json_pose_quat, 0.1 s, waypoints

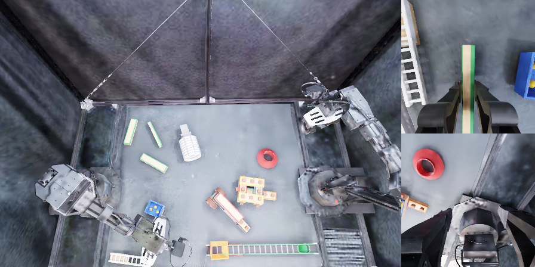R 187 -382 230, -3 2 -100, 36 -93 -3, 59. L -178 231 30, 8 27 -96, 97 -26 1, 15. Camera -188 18 1056, 40 2 -92, 0 -100 -2
{"right": {"position": [0.187, -0.382, 0.230], "rotation": [0.014, -0.983, -0.185, 0.011], "gripper": 0.059}, "left": {"position": [-0.178, 0.231, 0.030], "rotation": [0.081, -0.786, -0.602, -0.114], "gripper": 0.015}}

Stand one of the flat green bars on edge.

{"right": {"position": [0.177, -0.351, 0.228], "rotation": [0.041, -0.976, -0.211, 0.032]}, "left": {"position": [-0.176, 0.226, 0.059], "rotation": [0.083, -0.783, -0.605, -0.115], "gripper": 0.000}}
